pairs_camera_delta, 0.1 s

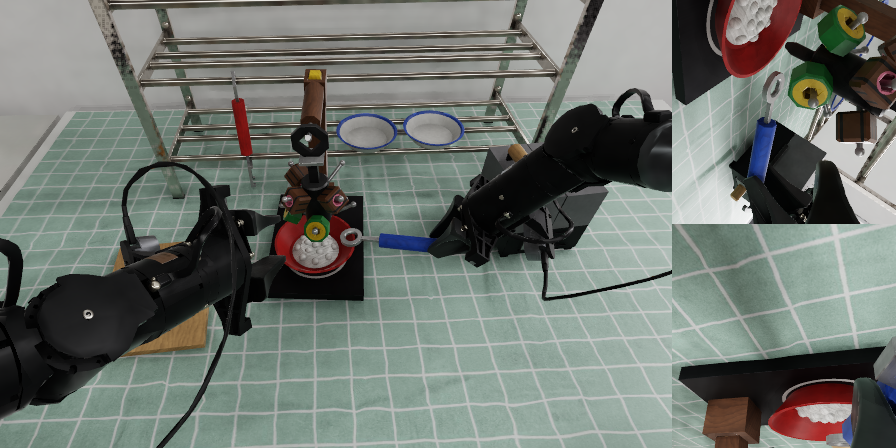R 142 26 575, -52 48 71, -25 71 -66, 20. L -72 18 455, 43 -23 87, -11 -97 -20, 38. Camera 528, -1 -69 -72

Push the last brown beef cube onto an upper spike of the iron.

R: position x=+13 y=-2 z=-13 rotation rx=+2.2 ry=-1.8 rz=-3.4 grip=-20 | L: position x=-8 y=-5 z=-4 rotation rx=+7.7 ry=-4.4 rz=+6.1 grip=-1
